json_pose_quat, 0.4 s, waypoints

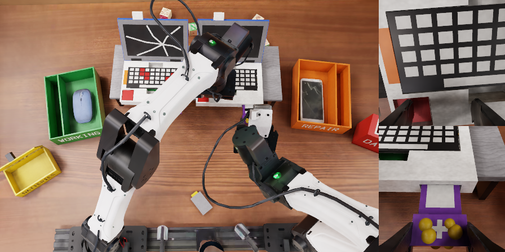R 291 -126 105, 82 -2 -58, -3 -100 0, 44. L 369 -30 126, 14 -6 -99, -13 -99 4, 53. Camera 24 27 902, 31 1 -95, -2 -100 -2
{"right": {"position": [0.291, -0.126, 0.105], "rotation": [0.006, 0.888, -0.014, 0.459], "gripper": 0.044}, "left": {"position": [0.369, -0.030, 0.126], "rotation": [0.025, 0.995, -0.063, 0.072], "gripper": 0.053}}

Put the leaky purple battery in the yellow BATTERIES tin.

{"right": {"position": [0.287, -0.127, 0.106], "rotation": [0.003, 0.889, -0.020, 0.457], "gripper": 0.000}, "left": {"position": [0.364, -0.028, 0.114], "rotation": [0.017, 0.996, -0.063, 0.057], "gripper": 0.054}}
